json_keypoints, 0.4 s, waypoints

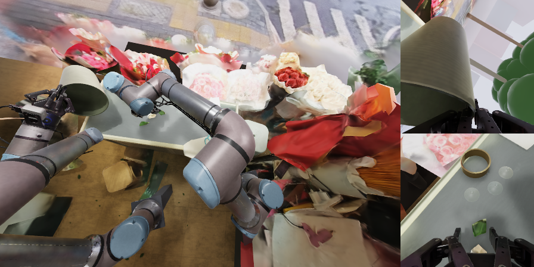R 600 164 70, 11 -30 -95, -96 -28 -2, 53. L 621 487 297, 92 -38 2, 17 45 88, 6. Camera 205 46 773, 24 -16 -96, -22 -97 11
{"right": {"points": [587.6, 199.7, 183.7, 635.1, 173.8, 70.6, 565.3, 153.5, 69.3]}, "left": {"points": [510.1, 533.2, 293.6, 623.0, 492.9, 307.9, 618.7, 481.2, 285.2]}}

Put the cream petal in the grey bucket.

{"right": {"points": [585.2, 216.1, 147.7, 621.1, 221.3, 27.7, 548.9, 211.5, 27.8]}, "left": {"points": [510.7, 534.2, 293.5, 623.0, 492.4, 305.8, 619.6, 483.0, 287.6]}}
